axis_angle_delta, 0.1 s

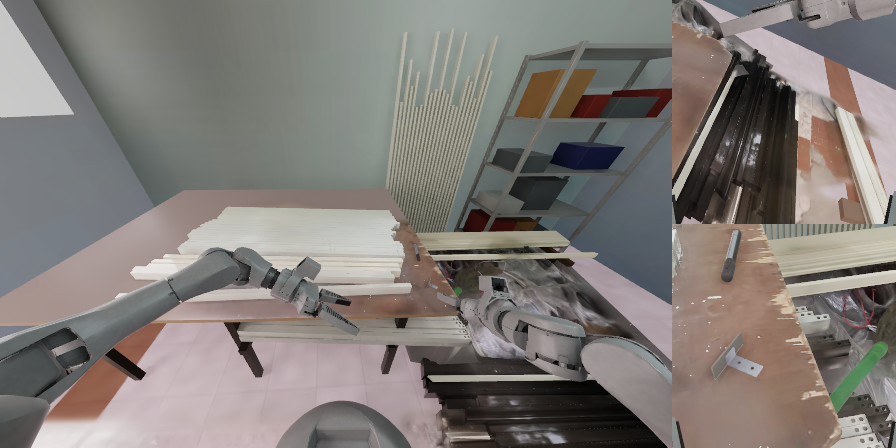R 459 -398 83, 73 -16 -67, -21 -98 0, 119. L 371 -16 132, -13 -87 -47, -91 -8 41, 118. Base. Camera 52 26 652, 84 0 -54, 0 -100 0

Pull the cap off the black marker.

right position: 0.0 0.0 0.0; gripper: 11.9
left position: 0.0 0.0 0.0; rotation: 0.73 -0.69 0.01 0.1
base: 1.0 0.1 0.0
